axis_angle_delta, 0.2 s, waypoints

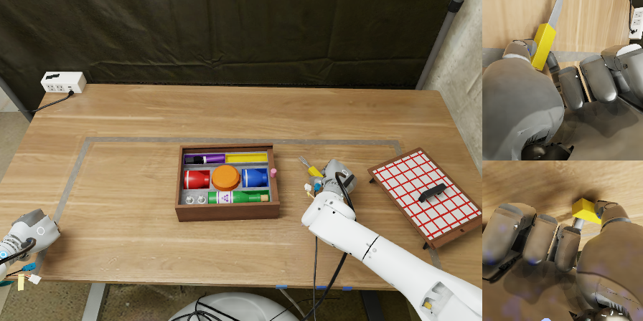R 612 -246 16, 37 19 -91, -51 86 -3, 16, tips -60 -152 225, -58 -178 226, -31 -147 129, -10 -149 125, 9 -156 118. L 413 514 25, 35 61 -71, 89 -45 5, 17, tips -48 152 216, -48 179 218, -20 149 122, 1 151 118, 20 157 110. Camera 26 -13 889, 59 0 -80, -1 -100 0

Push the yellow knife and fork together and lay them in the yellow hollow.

right position: 0.3 0.3 2.7; rotation: 0.26 -0.82 0.52 1.8; gripper: 0.0; middle: 0.0 0.0 0.0; little: 0.0 0.0 0.0
left position: -0.1 -0.5 2.1; rotation: -0.94 -0.02 -0.33 1.6; gripper: 0.0; thumb: 0.0 0.0 0.0; middle: 0.0 0.0 0.0
